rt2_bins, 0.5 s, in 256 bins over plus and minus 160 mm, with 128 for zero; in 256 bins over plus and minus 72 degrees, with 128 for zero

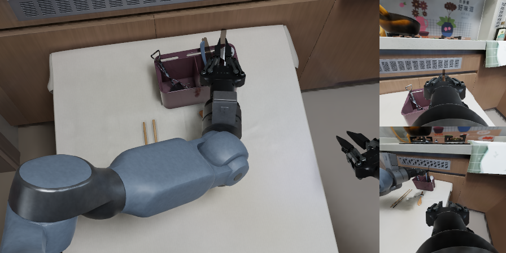R 399 -297 176, 73 23 -64, 29 -96 -1, 22. L 645 -87 182, 95 -18 -26, -18 -98 0, 11. Camera 106 60 1154, 34 -5 -94, -14 -99 0

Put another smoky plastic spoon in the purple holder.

0 128 128 128 128 128 128 201 128 128 111 128 128 128 255
